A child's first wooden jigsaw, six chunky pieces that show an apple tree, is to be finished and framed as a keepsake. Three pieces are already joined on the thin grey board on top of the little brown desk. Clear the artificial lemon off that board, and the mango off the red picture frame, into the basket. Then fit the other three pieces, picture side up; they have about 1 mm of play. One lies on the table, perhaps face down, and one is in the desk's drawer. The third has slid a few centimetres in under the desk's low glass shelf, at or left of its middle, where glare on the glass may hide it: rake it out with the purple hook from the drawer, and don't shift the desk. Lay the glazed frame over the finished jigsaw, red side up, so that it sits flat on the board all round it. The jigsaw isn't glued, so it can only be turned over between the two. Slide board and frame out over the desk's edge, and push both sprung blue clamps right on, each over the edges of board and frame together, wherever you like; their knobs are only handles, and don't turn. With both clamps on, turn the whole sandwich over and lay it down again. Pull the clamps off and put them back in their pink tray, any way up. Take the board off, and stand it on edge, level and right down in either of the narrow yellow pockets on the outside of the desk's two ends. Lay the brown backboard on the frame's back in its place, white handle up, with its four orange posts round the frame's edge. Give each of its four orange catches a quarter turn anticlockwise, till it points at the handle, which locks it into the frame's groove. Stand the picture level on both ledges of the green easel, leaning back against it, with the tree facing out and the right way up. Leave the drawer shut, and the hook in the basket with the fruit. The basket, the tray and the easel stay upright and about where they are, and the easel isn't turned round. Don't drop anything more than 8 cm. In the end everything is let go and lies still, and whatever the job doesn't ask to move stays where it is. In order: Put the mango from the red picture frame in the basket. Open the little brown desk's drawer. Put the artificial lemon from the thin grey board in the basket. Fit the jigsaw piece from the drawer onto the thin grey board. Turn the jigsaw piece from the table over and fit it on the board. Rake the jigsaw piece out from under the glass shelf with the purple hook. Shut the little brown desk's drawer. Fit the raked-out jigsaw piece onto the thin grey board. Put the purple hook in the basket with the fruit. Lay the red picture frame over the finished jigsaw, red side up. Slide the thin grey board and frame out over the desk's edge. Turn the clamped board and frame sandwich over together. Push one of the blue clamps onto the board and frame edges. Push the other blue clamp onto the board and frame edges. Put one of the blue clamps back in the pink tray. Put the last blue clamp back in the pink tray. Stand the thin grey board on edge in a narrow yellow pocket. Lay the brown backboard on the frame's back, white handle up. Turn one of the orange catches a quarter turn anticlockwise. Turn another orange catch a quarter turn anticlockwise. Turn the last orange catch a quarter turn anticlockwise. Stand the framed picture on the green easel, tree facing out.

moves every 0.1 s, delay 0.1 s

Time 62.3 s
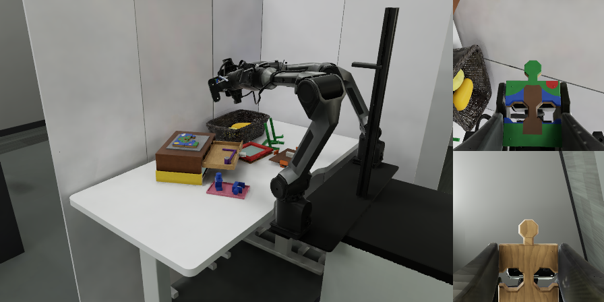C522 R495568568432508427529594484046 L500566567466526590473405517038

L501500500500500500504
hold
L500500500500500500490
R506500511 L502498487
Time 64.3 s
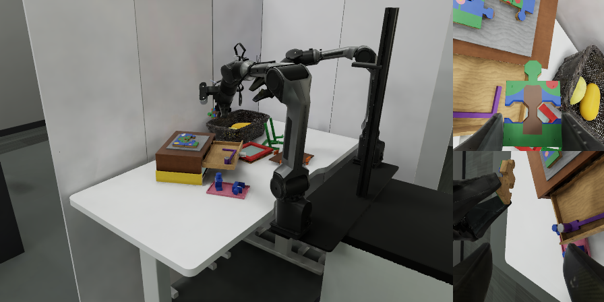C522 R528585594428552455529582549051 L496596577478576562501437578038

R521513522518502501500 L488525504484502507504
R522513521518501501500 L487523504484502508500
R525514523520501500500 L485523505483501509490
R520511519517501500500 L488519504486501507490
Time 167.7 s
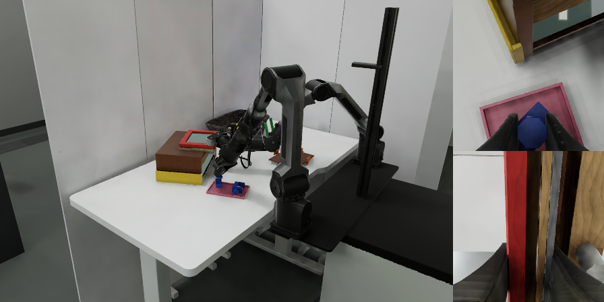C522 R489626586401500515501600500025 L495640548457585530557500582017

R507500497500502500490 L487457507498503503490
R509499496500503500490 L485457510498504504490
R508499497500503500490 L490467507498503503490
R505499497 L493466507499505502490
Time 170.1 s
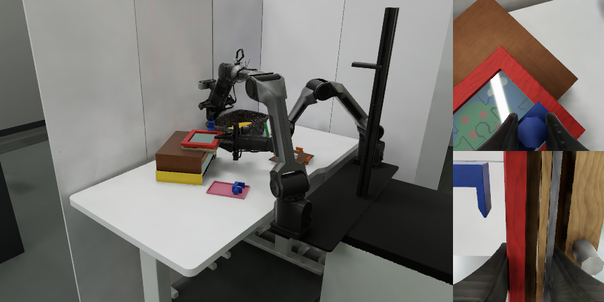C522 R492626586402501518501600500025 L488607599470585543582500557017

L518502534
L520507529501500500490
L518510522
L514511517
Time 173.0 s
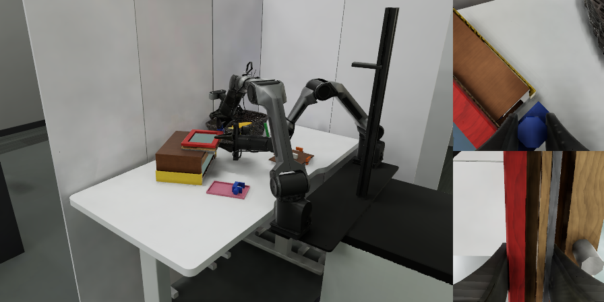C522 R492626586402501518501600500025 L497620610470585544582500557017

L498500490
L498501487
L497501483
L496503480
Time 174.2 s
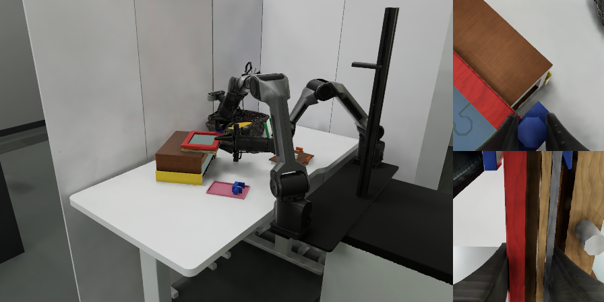C522 R492626582401501515501600501025 L496619601470583547583498556017

R501500507 L500505500496500500490
R501500505 L501504504496500499490
R501500504 L501504503496500499490
R501500502 L501504504497500500490
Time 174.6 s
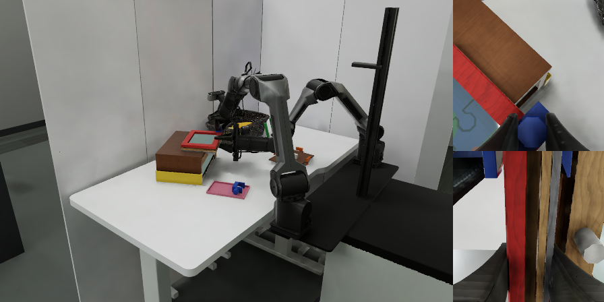C522 R492626584401501516501600501025 L496619602470583547583499556017

L502504505
L502503507
R500500498 L502503507
R500500496 L501503504
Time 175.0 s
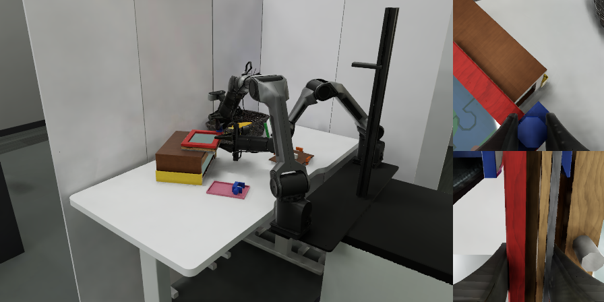C522 R492626585402500518500600500025 L497619604470584545583499556017

R500499495 L501503502
R500499495 L501503502
R500499495 L501503502
R500500495 L501503502
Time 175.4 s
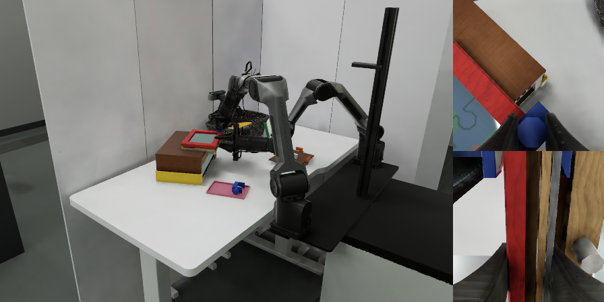C522 R492626586402500518500600500025 L497619604470584545583500556017

R500499496 L501503502
R500499496 L501503502
R500500497 L500502501
R500500497 L500502501
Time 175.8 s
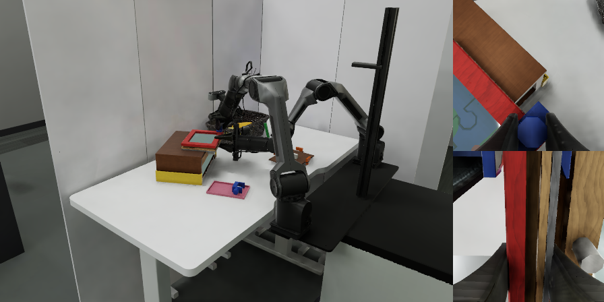C522 R492626586402500518500600500025 L496619604470585544583501556017

R500500497 L501502501
R500500497 L501502501
R500500497 L500502501
R500500498 L500502500
hold
hold
L501502500
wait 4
L500501500500500499521
L500501500500500499521
L501501500500500499515
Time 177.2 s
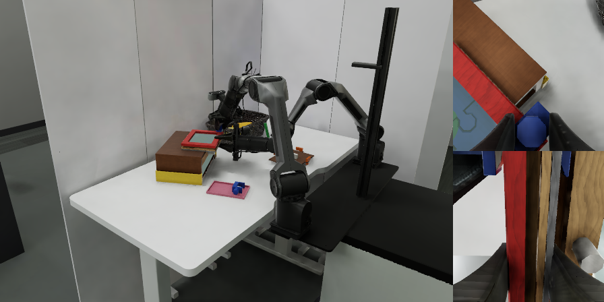C522 R492626586402500518500600500025 L496619604470584544583501556022

hold
L501498499
L501498499
hold
L501484499
L502469499
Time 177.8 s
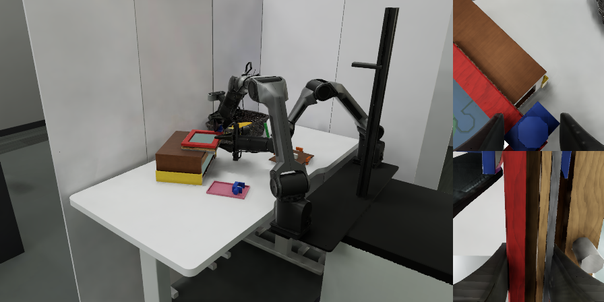C522 R492626586402500518500600500025 L496620604470585544583500556037

L496467487
L490469477
L486478467
L482487461
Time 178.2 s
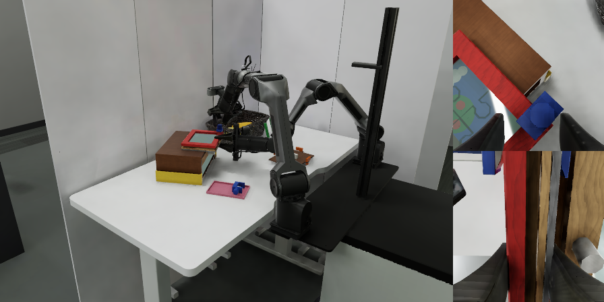C522 R492626586402500518500600500025 L496614600471586543583500556037

L482490460502500502500
L487490474503501503500
L487489475503501503500
L485489472503501503500
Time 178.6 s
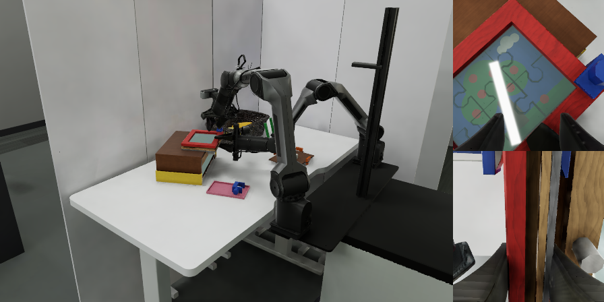C522 R492626586402500518500600500025 L491614587471587541582500557037

L483489465503501503500
L486489474503501503500
L488491474503503508500
L488494471502505512500
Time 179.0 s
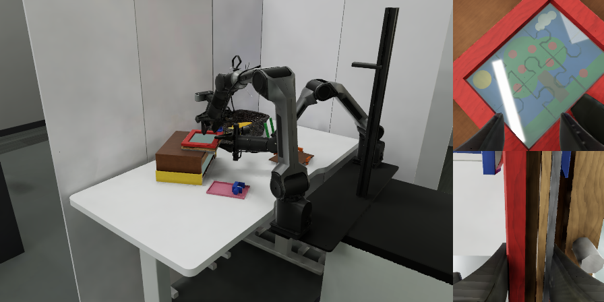C522 R492626586402500518500600500025 L486613576471586541582501557037

L487496468502507514500
L489497469501510518500
L493498471501512522500
L498501474501515523500
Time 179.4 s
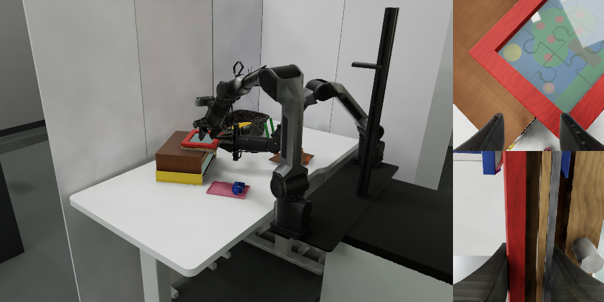C522 R492626586402500518500600500025 L484616564464583543586511550037

L500502476501517523500
L496505475502517522500
L491507473502518523500
L495511472502519520500
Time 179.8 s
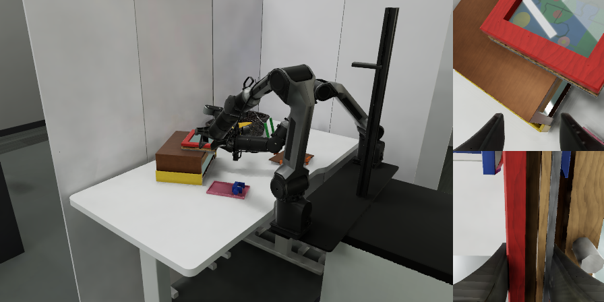C522 R492626586402500518500600500025 L484621554455574549588530536037

L502513474502521517500
L506508483502517513500
L515508488503517508500
L523509489503517505500
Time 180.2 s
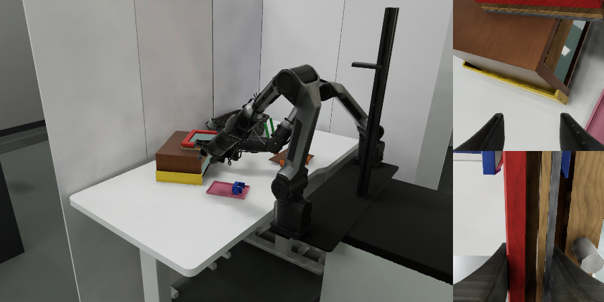C522 R492626586402500518500600500025 L485627544454568558588543519037

L528511488503518503500
L529517488504517498500
L527521488504515493500
L526525489504514491500
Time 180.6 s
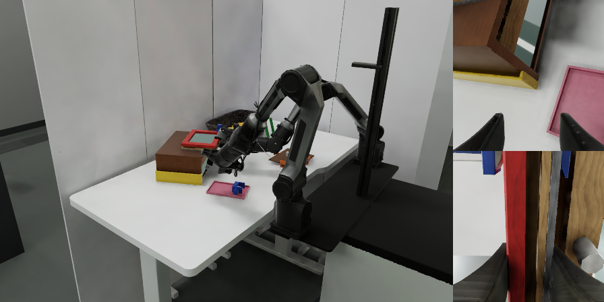C522 R492626586402500518500600500025 L493633538465566566590543505037

L524527489505511486500
L521525490506509485500
L516519493506507486500
L516514495507506487500
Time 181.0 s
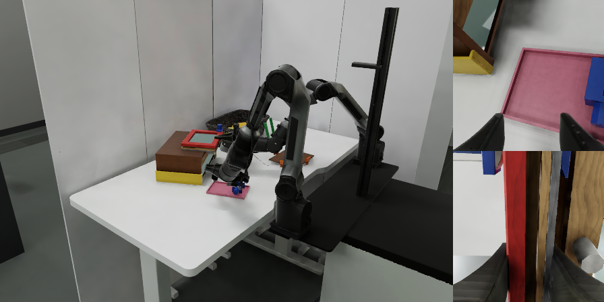C522 R492626586402500518500600500025 L499643533481568571596528498037

L516510496508504488500
L516507496508504489500
L514504498507504491500
L512501499506503492500
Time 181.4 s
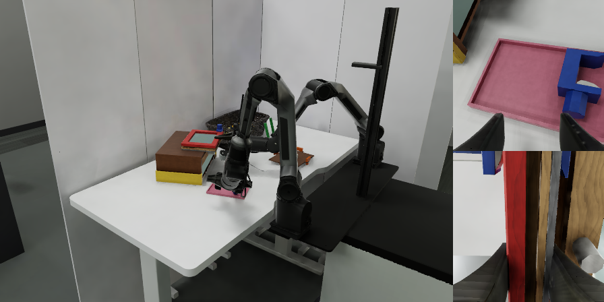C522 R492626586402500518500600500025 L503647531492564576599515498037

L512500499506503492500
L512499499507502492500
L512499499508502491500
L512498499508502491500
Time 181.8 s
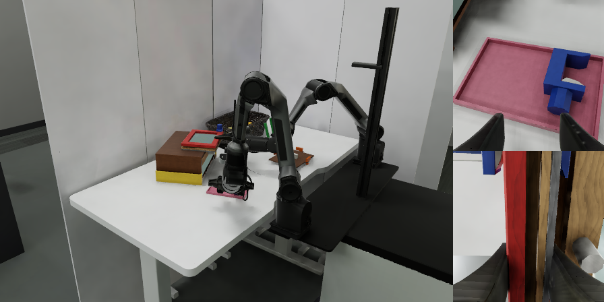C522 R492626586402500518500600500025 L506647530498560580600507498037

L509498500506502495500
L506497501504502498500
L504497502502502499500
L503498502
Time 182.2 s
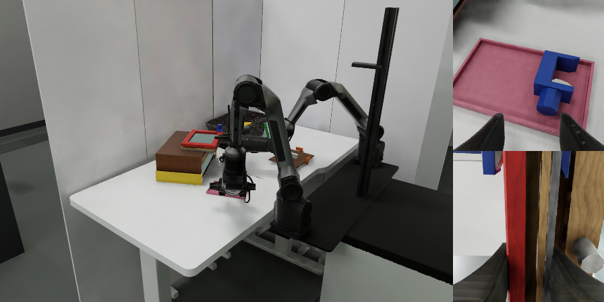C522 R492626586402500518500600500025 L508647529501557582600501498037

L503498502
L503498502
L503498502
L502498501
hold
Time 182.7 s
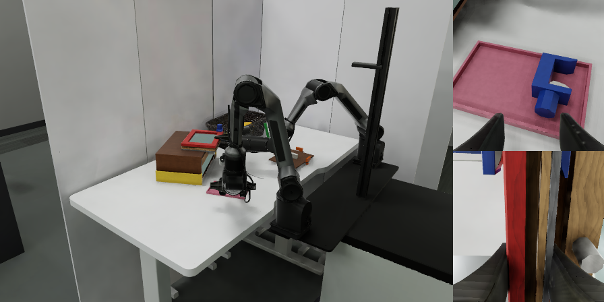C522 R492626586402500518500600500025 L508647530502556583600501497037

hold
hold
hold
L504503508504508500500
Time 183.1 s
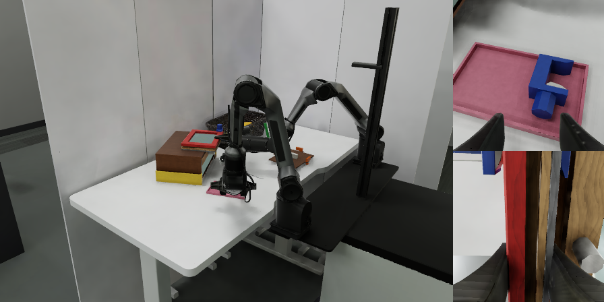C522 R492626586402500518500600500025 L509647530503555583600501497037

L508507514507514499500
L508506513506514500500
L506506512506514502500
L505507511505513502500
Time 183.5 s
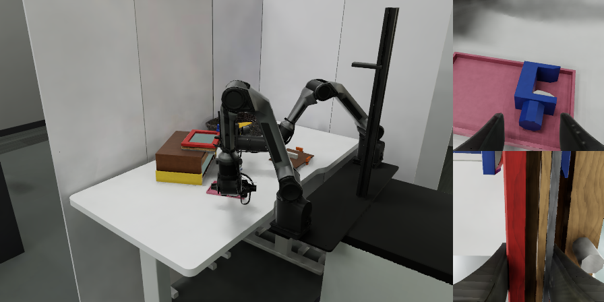C522 R492626586402500518500600500025 L511649533513551585599498486037

L505508510505513501500
L503506507504509501500
L501505506503506501500
L499505506502504502500
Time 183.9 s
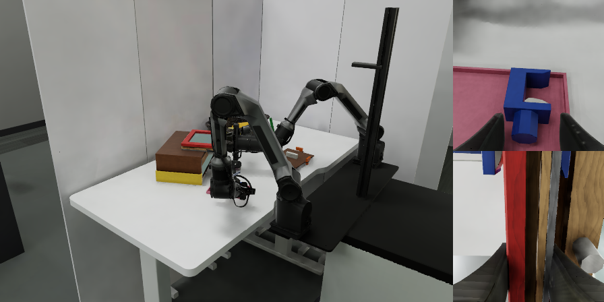C522 R492626586402500518500600500025 L513651536523546586597498475037

L499506507501503502500
L498506508501503502500
L497505505
L495504501499500503500
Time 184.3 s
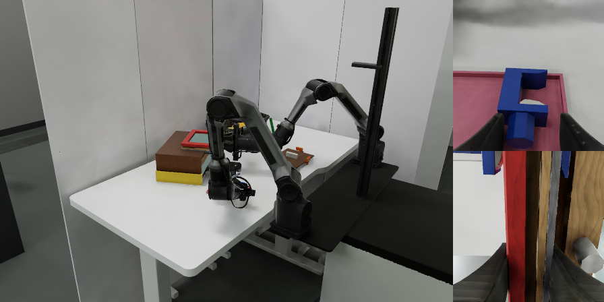C522 R492626586402500518500600500025 L513653537527545585596498471037

L495502500
L495502500
L494502500
L494502500
L495502500
L495502500
L496502500
L497502500
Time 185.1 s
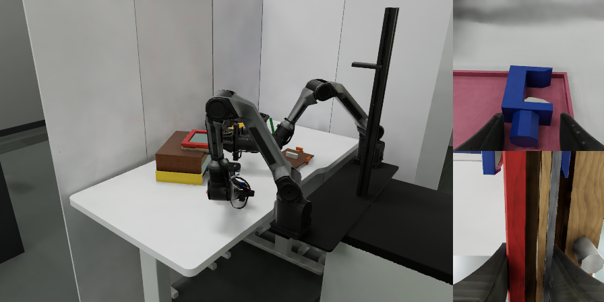C522 R492626586402500518500600500025 L513653538526546585596499471037

hold
hold
hold
hold
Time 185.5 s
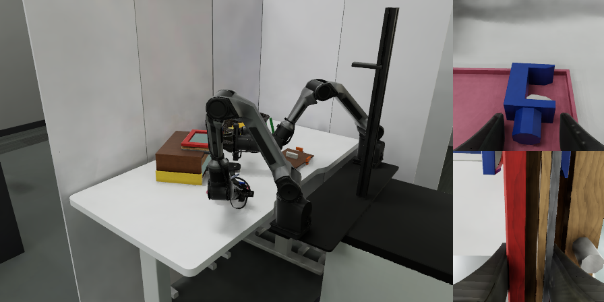C522 R492626586402500518500600500025 L512654538525547585596500471037

L500499500501500500472
L500500500500500500472
L500500500500500500484
L500500500500500499492
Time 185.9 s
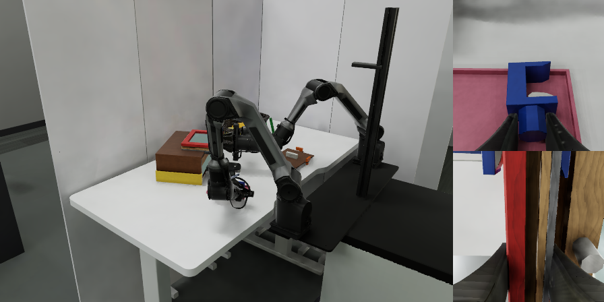C522 R492626586402500518500600500025 L512654538525547585596500471018

L500500500500500499492
L500499500500500500492
L500489502498497500490
L500478504495493501490
L499480506489488503490
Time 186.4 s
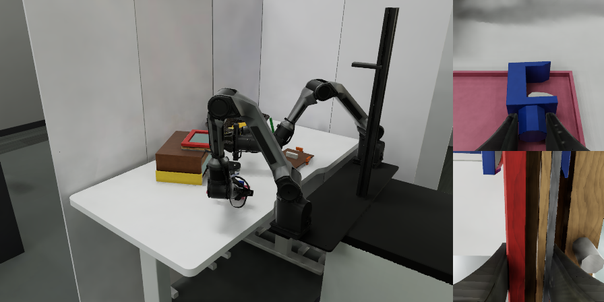C522 R492626586402500518500600500025 L511652538523548585596503472018

L500488506485485504490
L500494503484482505490
L498495500485480505490
L498495497487477503490
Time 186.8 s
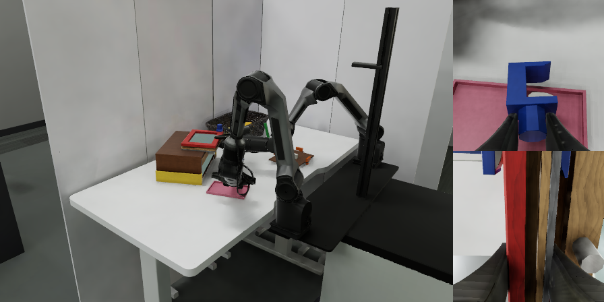C522 R492626586402500518500600500025 L511646540507561579599508485018

L498494495488475501490
L496494496490474498490
L496494497492473496490
L496495496493473493490
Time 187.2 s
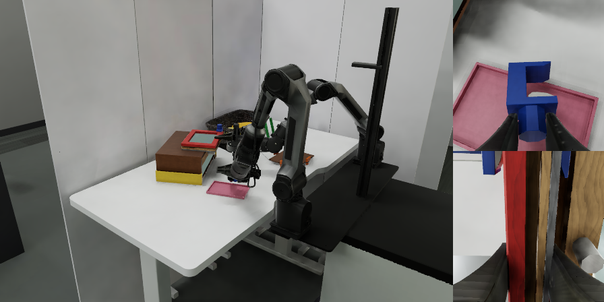C522 R492626586402500518500600500025 L510644540489570571599511505018

L497497495495473491490
L493498495496473490490
L489496497497474490490
L488496498498475489490
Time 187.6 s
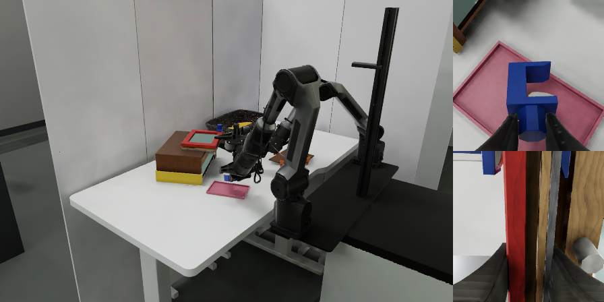C522 R492626586402500518500600500025 L509643539474577559594505534018

L490497499498475488490
L494498499498476487490
L497498499498476486490
L502499499498477485490
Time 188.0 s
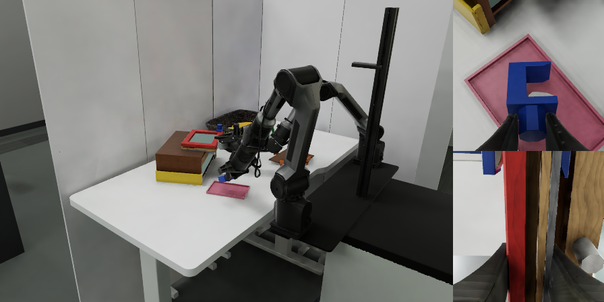C522 R492626586402500518500600500025 L506642539470582549582496557018

L506499500498478484490
L509499500498479484490
L510499500498479483490
L508501499498479483490
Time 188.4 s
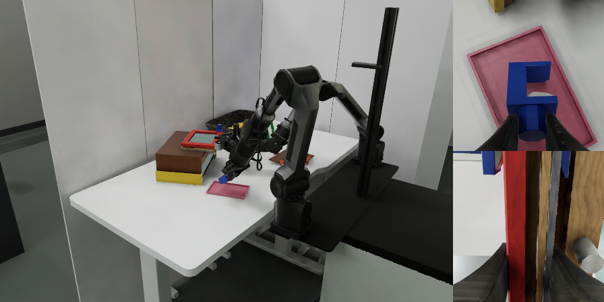C522 R492626586402500518500600500025 L507641539472587541567487573018

L506502498497478483490
L504503497497478483490
L503503496497478483490
L502503497497479483490
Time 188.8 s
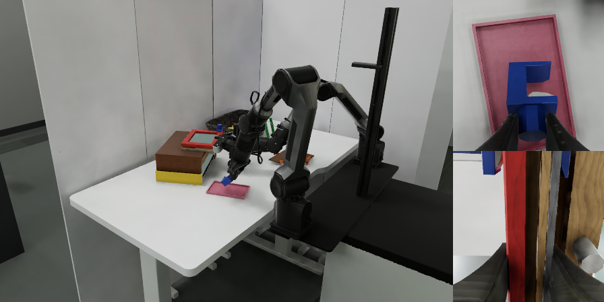C522 R492626586402500518500600500025 L509640539479592533543478588018

L502503497497479483490
L503503499497479483490
L503502499497479482490
L504502499497479482490
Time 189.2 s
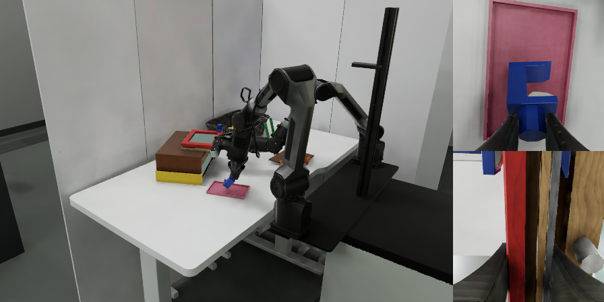C522 R492626586402500518500600500025 L510640539489596527518475595018

L504502499497480482490
L505503498496480481490
L504504498496480481490
L504504497496480481490
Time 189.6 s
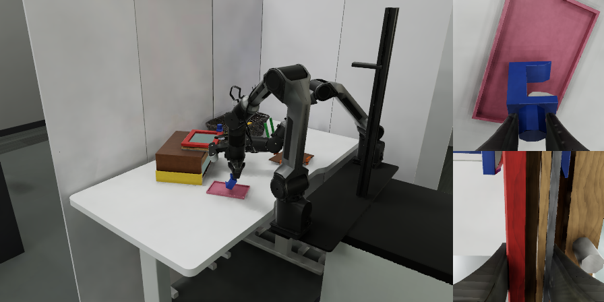C522 R492626586402500518500600500025 L511640540501597524493476597018

L505504497497480481490
L505503497497481481490
L505502499497481480490
L504501500498481480490
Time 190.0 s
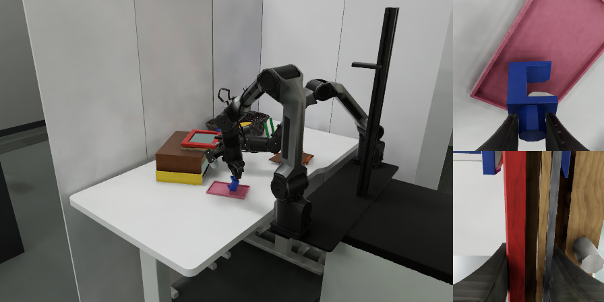C522 R492626586402500518500600500025 L511641539514596523468483593018

L504499501498481479490
L503498503499482479490
L503496504499482479490
L502501503500486484490
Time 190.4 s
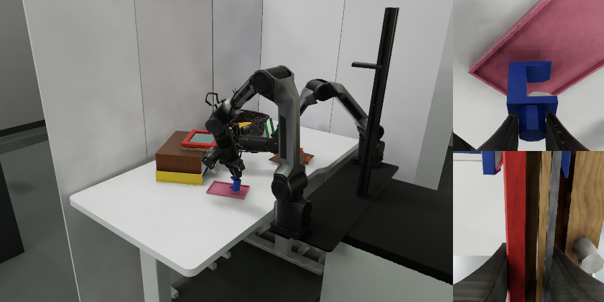C522 R492626586402500518500600500025 L512641540529592526448492585018

L502505502500491489490
L502508500500495493490
L502509499499498496490
L502510499499499497490
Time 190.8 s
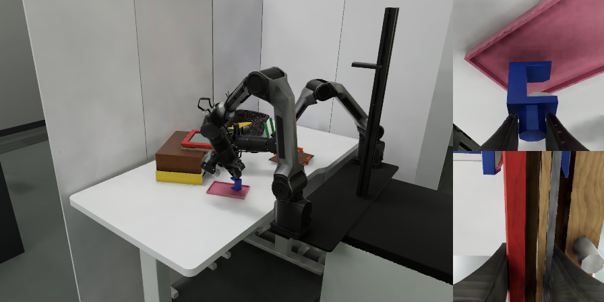C522 R492626586402500518500600500025 L512641541535589529439498579017

L501511499
L501509499
L502506498
L502504498
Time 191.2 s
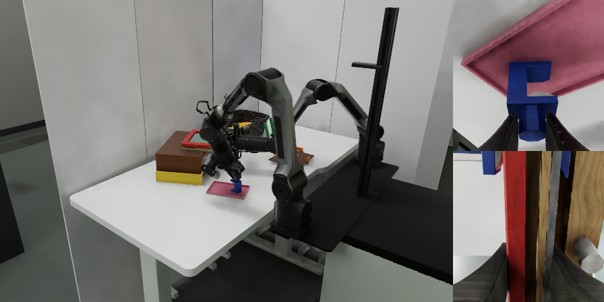C522 R492626586402500518500600500025 L511643542536589529438499579017

L502504497
L502504497
L502504498
L502503498
L502503498
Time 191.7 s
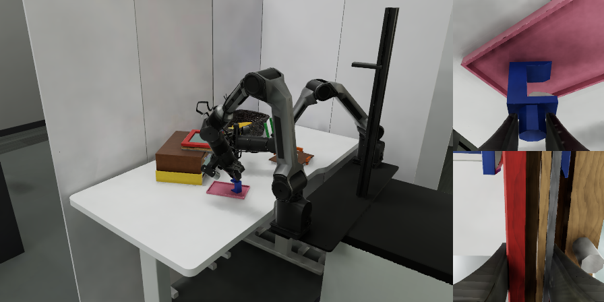C522 R492626586402500518500600500025 L512644542536588530438499579017

L502503498
L502503498
L502503498
L502503498499500500523
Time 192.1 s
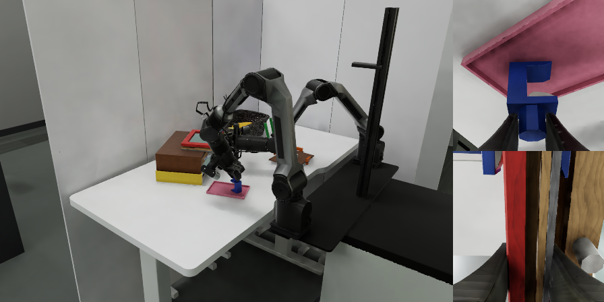C522 R492626586402500518500600500025 L512644542536588530438499578017

L502503498499500500523
L500502499500500500516
hold
hold
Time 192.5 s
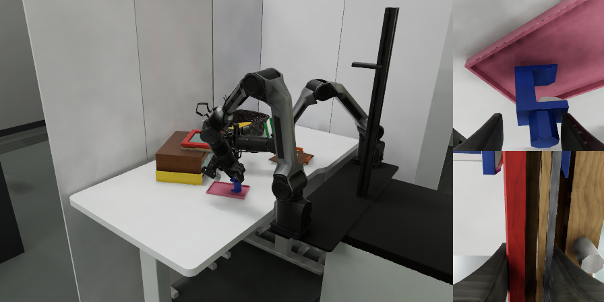C522 R492626586402500518500600500025 L512644541537588529438500578039

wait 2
L499496501498505506500
L498493503497509512500
L498493502496513516500
L497494502496514518500
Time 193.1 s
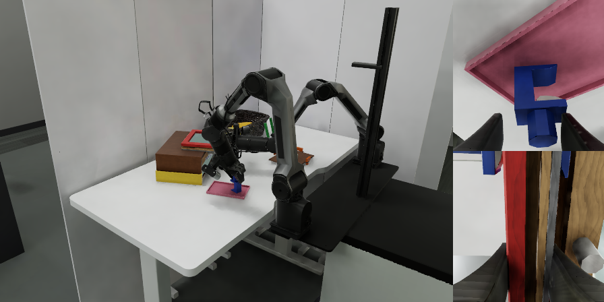C522 R492626586402500518500600500025 L512645541533591525443498582039

L495493502496514519500
L495493503496514519500
L496493502496514519500
L496494502496514519500
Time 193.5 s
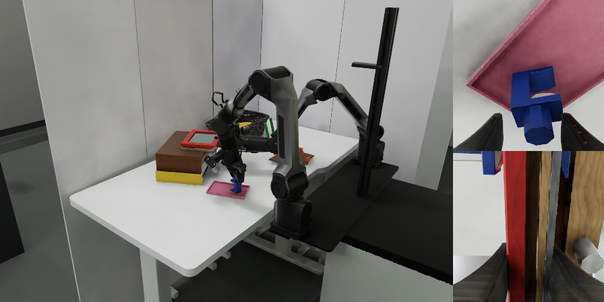C522 R492626586402500518500600500025 L513644541520597515458494590039

L495494502497514519500
L495494503497514519500
L495493503497514519500
L496493503497514520500
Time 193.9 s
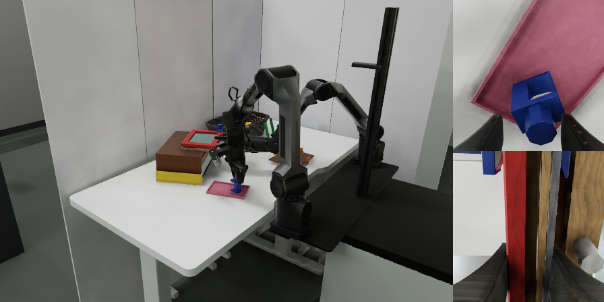C522 R492626586402500518500600500025 L512645540503600508475493597039

L495493503497514520500
L495493504497514519500
L495495504497514519500
L496497504498514519500
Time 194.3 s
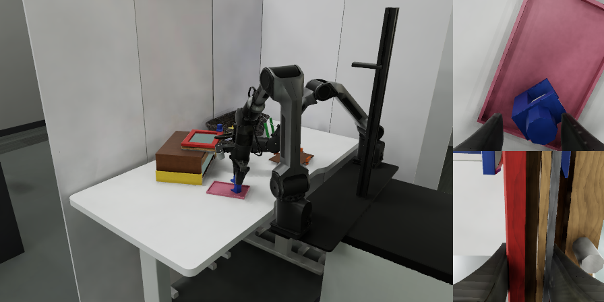C522 R492626586402500518500600500025 L512645540485599503493496600039

L496499504498514519500
L496499505498514519500
L496499504499510513500
L497498503500505507500
